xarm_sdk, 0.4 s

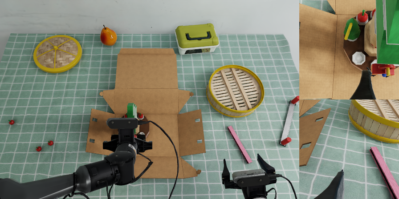R 171 -301 112, 92 -1 -39, 8 -97 21, 100. L 246 58 134, 60 -1 -80, -1 -100 0, 51. Camera 0 -3 851, 47 0 -88, 0 -100 0
right.set_servo_cartesian([171.0, -301.0, 112.1, 151.9, -63.6, 30.1])
right.set_gripper_position(850)
left.set_servo_cartesian([245.7, 58.4, 133.6, 179.7, -36.9, -0.3])
left.set_gripper_position(435)

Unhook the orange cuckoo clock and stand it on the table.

right.set_servo_cartesian([171.1, -301.0, 112.2, 151.8, -63.6, 30.1])
left.set_servo_cartesian([239.2, 56.6, 111.7, 180.2, -36.1, -1.1])
left.set_gripper_position(393)
